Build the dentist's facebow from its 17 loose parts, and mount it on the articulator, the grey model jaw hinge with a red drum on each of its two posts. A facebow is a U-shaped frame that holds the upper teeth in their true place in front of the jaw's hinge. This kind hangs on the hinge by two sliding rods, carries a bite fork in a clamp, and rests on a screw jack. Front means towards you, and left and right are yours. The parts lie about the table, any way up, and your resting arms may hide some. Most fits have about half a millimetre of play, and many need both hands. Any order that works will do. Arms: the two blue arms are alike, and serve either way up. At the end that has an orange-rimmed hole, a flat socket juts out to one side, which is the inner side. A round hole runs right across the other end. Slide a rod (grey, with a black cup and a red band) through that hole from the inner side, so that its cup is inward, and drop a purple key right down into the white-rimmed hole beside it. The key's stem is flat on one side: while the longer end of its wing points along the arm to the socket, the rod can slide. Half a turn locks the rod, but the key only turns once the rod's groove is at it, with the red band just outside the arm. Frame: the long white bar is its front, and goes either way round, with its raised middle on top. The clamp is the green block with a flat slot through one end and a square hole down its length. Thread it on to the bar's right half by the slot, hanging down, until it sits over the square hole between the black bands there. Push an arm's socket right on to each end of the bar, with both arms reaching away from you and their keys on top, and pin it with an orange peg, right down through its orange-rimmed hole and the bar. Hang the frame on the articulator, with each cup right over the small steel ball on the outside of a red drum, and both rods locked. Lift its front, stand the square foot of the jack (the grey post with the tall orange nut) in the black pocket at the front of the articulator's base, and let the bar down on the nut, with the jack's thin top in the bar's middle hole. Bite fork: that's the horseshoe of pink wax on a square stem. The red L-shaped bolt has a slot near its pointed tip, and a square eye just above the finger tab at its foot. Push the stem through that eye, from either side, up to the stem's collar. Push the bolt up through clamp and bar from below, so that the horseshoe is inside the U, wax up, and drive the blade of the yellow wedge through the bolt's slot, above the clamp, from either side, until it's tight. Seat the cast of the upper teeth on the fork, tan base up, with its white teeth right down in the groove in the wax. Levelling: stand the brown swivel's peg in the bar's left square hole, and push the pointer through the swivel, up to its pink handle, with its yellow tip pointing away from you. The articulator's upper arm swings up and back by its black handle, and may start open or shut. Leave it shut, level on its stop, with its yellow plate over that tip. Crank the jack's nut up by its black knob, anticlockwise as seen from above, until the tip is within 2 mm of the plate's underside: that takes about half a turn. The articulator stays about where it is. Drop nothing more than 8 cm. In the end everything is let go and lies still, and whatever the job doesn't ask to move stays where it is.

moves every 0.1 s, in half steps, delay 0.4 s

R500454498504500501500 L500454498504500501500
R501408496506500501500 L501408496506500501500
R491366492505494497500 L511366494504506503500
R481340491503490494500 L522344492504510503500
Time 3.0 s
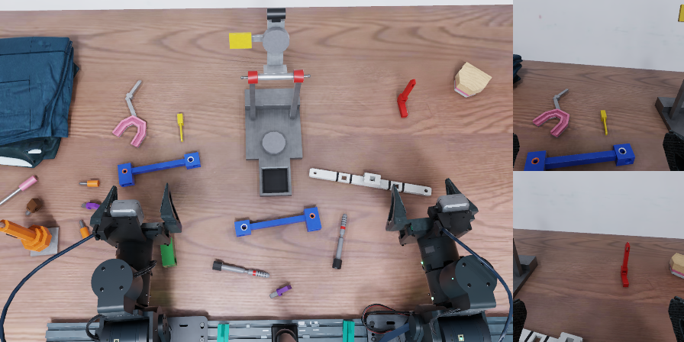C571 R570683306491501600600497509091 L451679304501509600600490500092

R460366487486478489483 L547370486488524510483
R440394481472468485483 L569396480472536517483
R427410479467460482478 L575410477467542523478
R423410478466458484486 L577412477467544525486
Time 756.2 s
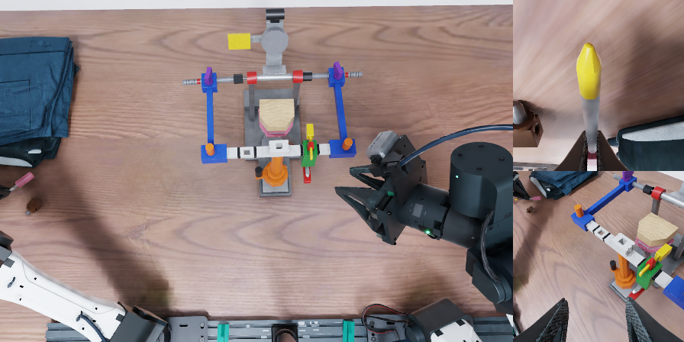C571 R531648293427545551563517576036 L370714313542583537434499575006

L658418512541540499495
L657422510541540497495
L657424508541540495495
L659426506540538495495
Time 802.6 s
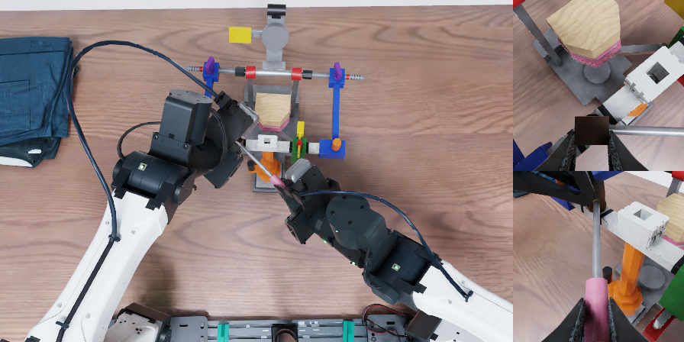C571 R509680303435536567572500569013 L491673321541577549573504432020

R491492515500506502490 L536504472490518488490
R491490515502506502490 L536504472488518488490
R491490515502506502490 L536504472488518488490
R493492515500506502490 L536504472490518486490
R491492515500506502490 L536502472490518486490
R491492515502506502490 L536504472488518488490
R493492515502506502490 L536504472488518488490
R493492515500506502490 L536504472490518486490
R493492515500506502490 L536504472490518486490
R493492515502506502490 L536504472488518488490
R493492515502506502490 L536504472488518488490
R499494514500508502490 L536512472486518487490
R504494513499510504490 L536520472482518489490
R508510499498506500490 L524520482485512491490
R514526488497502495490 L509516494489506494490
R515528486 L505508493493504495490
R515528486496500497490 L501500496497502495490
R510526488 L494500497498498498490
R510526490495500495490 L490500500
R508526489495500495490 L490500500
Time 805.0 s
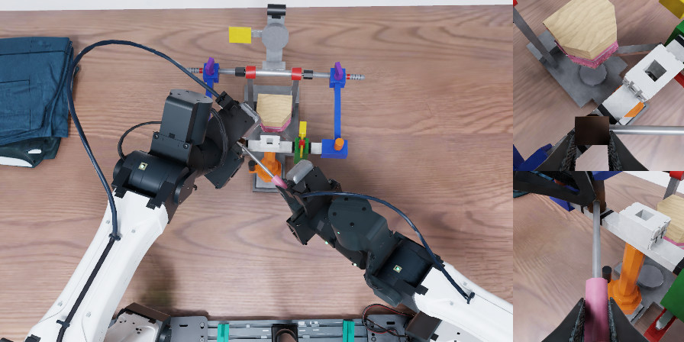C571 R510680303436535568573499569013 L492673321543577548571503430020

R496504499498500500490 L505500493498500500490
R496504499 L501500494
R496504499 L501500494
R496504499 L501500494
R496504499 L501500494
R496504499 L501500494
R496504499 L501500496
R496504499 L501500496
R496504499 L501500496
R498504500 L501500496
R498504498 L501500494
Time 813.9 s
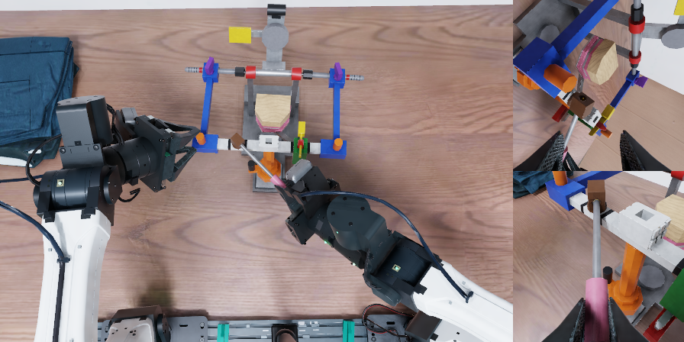C571 R510680303436536568572499569013 L475660320566554553520420557035

R499498506518508481490 L496498501
R500488510504508499490
R503476515483504525490
R499484514499506508490
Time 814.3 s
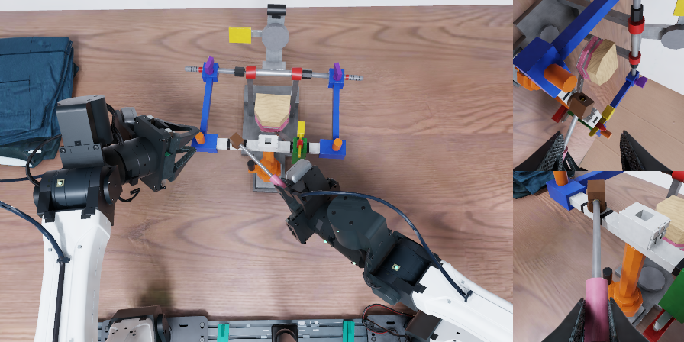C571 R509680303434535567572503570013 L475660320565554553520420557035

R494494511520508481490
R498486514506508499490
R501474516485506526490
R502476513491504517490
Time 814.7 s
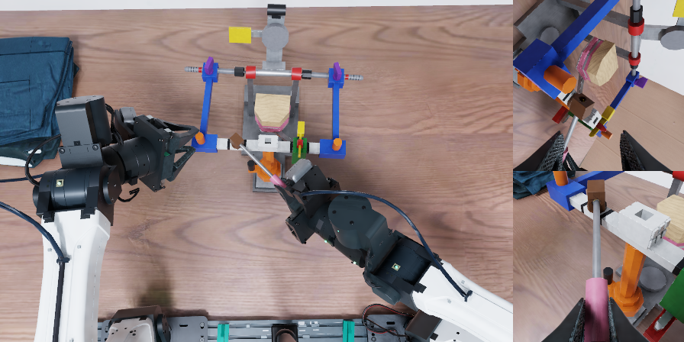C571 R509680303434535566571503570013 L474660320565554553520420556035

R499482506504506499490
R499482508509508494490
R502482511509508496490
R496486509504506499490
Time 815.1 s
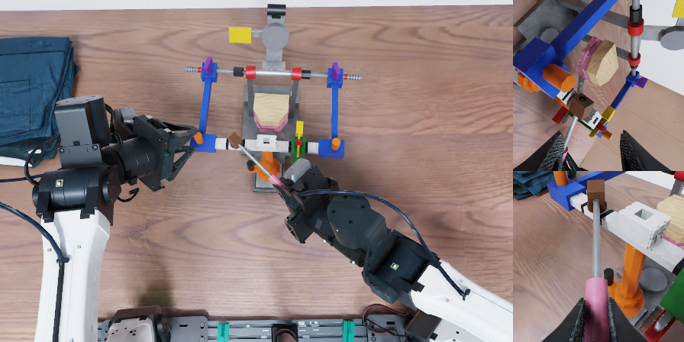C571 R509680303433534566571504570013 L474660320565554554520420556035

R493494507500502498490
R493496507
R495492507
R495488507
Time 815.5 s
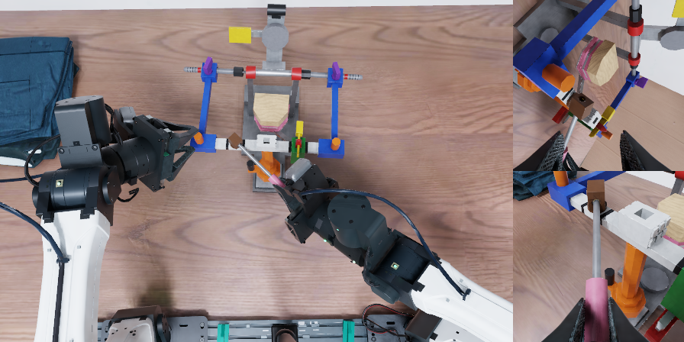C571 R509681303434535567571501570013 L474660320565554554520420556035

R495488507
R495488507
R495488507
R495488507
R495488507
R497486508
R499488506
R499490506
R497490506
R497490504
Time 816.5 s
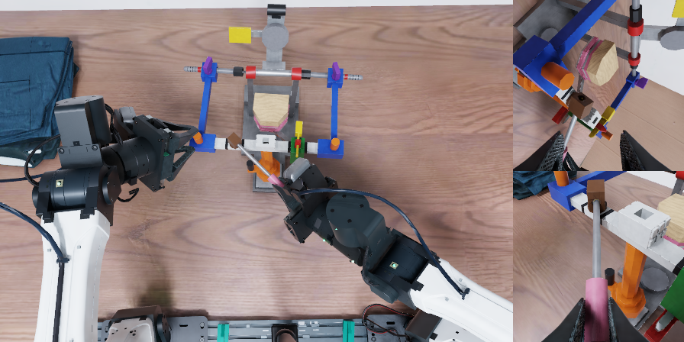C571 R508680303434535567571501570013 L474660320565554554520420556035

R497490504
R499490506
R499490506
R499490506
R499490506
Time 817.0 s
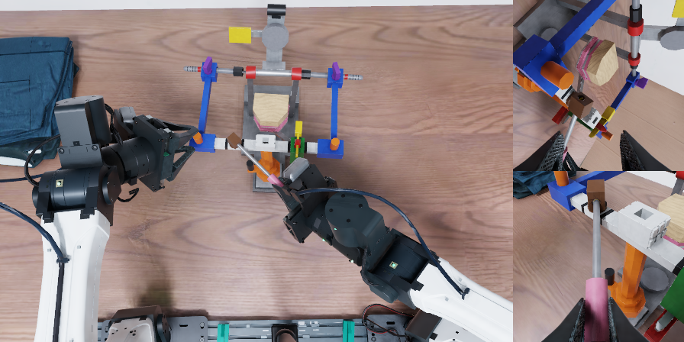C571 R508680303435536567572501570013 L474660320565554554520420556035

R499490506
R499490506
R503480507502504498490
R509470506501506496490
R506470501497502495490
R500474498493500495490
R504482503491502496490
R508490510489506496490
R506494509490506498490
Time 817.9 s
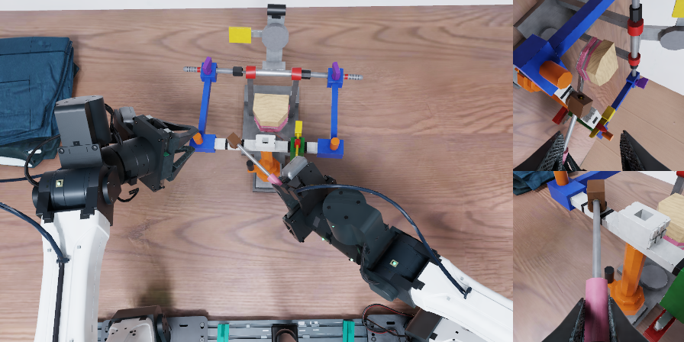C571 R509679303436540566572500570013 L474660320565554554520420556035

R505494507492504501490
R507498505495504503490
R507498505497504504490
R508500503
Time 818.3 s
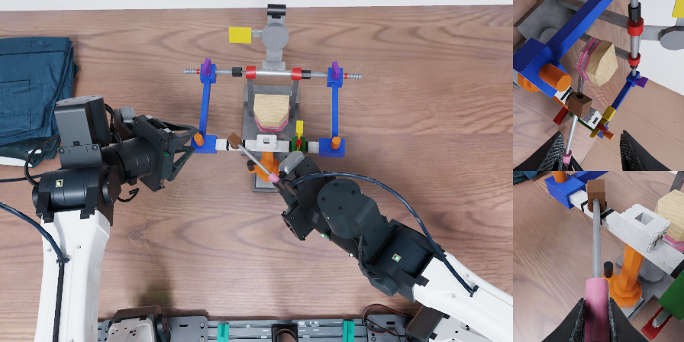C571 R509678303438546564572500570013 L474660320565554554520420556035

R508500503
R502500498498500502490
R497500493500498500490
R499500496
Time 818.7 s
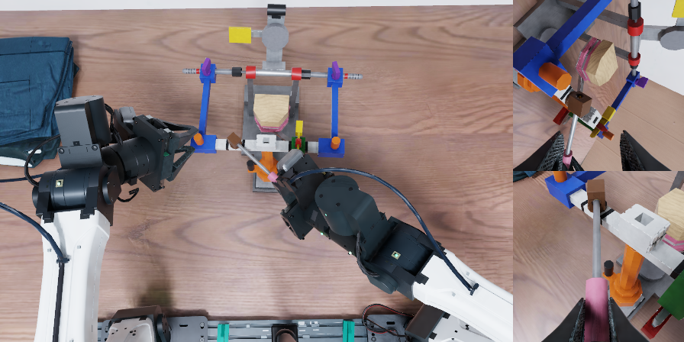C571 R509678303439547563572500569013 L474660320565554554520420556035

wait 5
R503492496
R505482495501500504490
R505478495
R503478496
R500482498
R498482500
R498482500
R498482500
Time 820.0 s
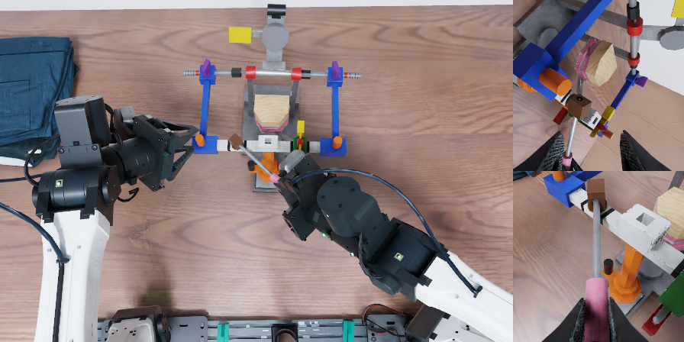C571 R510677302439548563572500569013 L474660320565554554520420556035

R498488500502498502490
R496496501500498500490
R496496501
R496494501
R496494501
R496494501
R496494501
R496494501
R496494501
R496496501
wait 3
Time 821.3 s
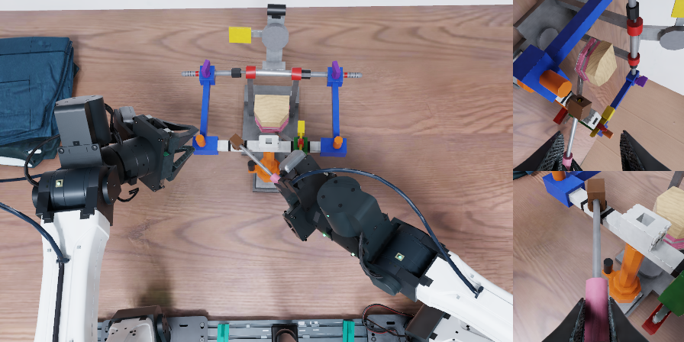C571 R510677302439548563572500569013 L474660320565554554520420556035

R500488498502500502490
R503480496503500505490
R503478494503500505490
R503476494503500505490
R500478498503500505490
R498478498503500507490
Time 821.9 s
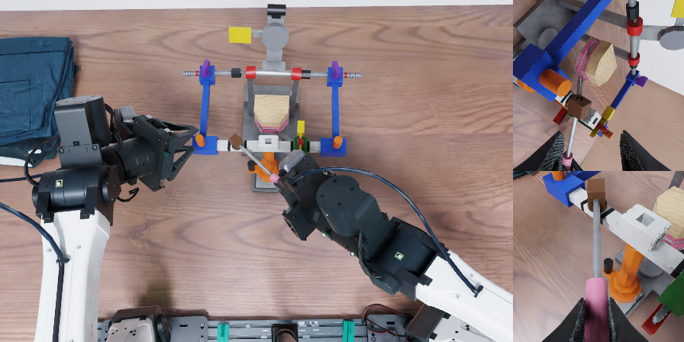C571 R510677302439549563572500569013 L474660320565554554520420556035

R498478500505500507490
R498478500505500507490
R498486500503500505490
R496494501502500502490
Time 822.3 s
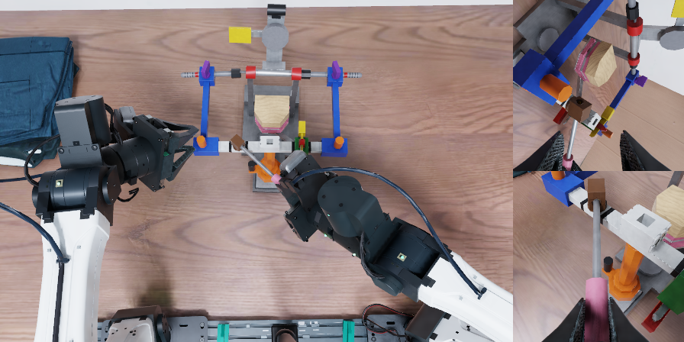C571 R510677302440549563572500569013 L474660320565554554520420556035

R496492501
R496492501
R498492502
R498492500
R496492499
R498492500
R498492500
R498492500
R498492500
R498492500
R498492500
R498494500
R498494500
R498484500503500505490
R500476498503500507490
R500474498503500507490
R500472498505500507490
R498472500505500505490
R498472500505500505490
R498472500505500507490
R498474502505500507490
R496480501503500505490
